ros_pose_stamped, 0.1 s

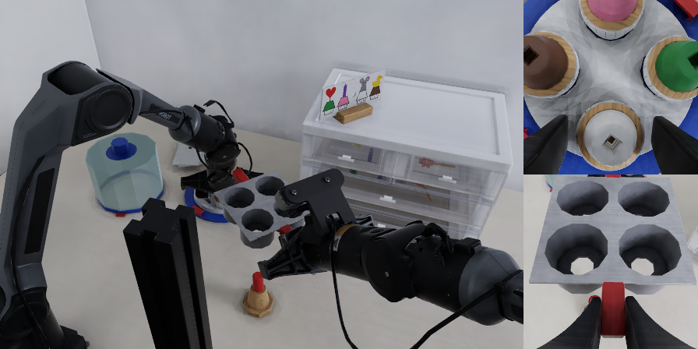R 208 -20 205, 48 64 -61, 80 -60 -1, 15. L 423 201 37, 36 18 -91, 46 -89 0, 56. Camera -199 -140 657, 72 30 -62, 38 -93 0
right_pose: {position: {x: 0.2084, y: -0.0198, z: 0.2047}, orientation: {x: -0.803, y: -0.399, z: -0.396, w: 0.200}}
right_gripper: {position: 0.0149}
left_pose: {position: {x: 0.4234, y: 0.2005, z: 0.0375}, orientation: {x: -0.951, y: -0.231, z: -0.201, w: 0.047}}
left_gripper: {position: 0.0558}

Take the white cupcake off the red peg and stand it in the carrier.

right_pose: {position: {x: 0.2390, y: -0.0574, z: 0.2497}, orientation: {x: -0.833, y: -0.349, z: -0.396, w: 0.167}}
right_gripper: {position: 0.0000}
left_pose: {position: {x: 0.4228, y: 0.2002, z: 0.0401}, orientation: {x: -0.951, y: -0.231, z: -0.201, w: 0.047}}
left_gripper: {position: 0.0565}
